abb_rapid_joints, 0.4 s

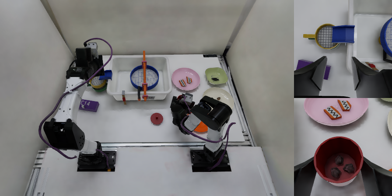R joints 43 107 20 66 60 18, 330 -192 49, 93 -32 -17, -33 -94 0, 74. L joints -2 82 81 -38 -3 -4, 399 296 270, 79 2 -61, 4 -100 3, 46. Camera -201 36 959, 52 0 -85, -1 -100 0
T_ROB_R: MoveAbsJ [42.9,107.1,20.1,66.3,60.3,18.4], vmax, fine, tool0;
T_ROB_R: g_MoveTo 73.9;
T_ROB_L: MoveAbsJ [-2.3,81.9,81.5,-37.6,-3.4,-3.9], vmax, fine, tool0;
T_ROB_L: g_MoveTo 45.9;

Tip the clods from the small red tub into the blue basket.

T_ROB_R: MoveAbsJ [41.4,94.7,20.6,53.5,57.8,15.0], vmax, fine, tool0;
T_ROB_R: g_MoveTo 33.1;
T_ROB_L: g_MoveTo 46.0;
